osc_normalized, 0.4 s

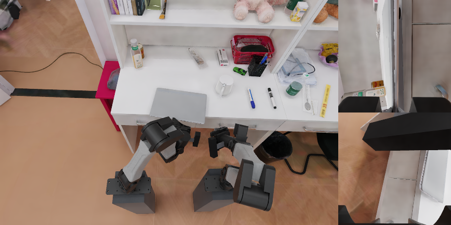R 251 -221 20, 57 48 -66, 70 13 70, 46. L 331 6 32, 95 -17 -26, -25 7 -97, 8. Camera -170 47 959, 51 -2 -86, -3 -100 0

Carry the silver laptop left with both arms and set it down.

[-0.002, 0.003, -0.003, 0.000, 0.000, 0.000, -0.25, -0.001, 0.002, 0.003, 0.000, 0.000, 0.000, 1.00]
